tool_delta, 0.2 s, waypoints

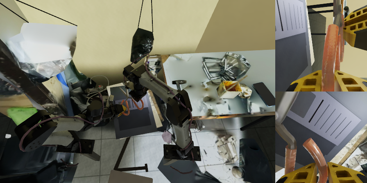R 20 820 430, 2 100 -2, 68 0 74, 13. L -67 837 363, 90 28 34, 29 -96 3, 12. Camera 947, 1 86 50, 100 -1 0

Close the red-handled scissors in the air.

R500501497500501500487 L512508507500533491492
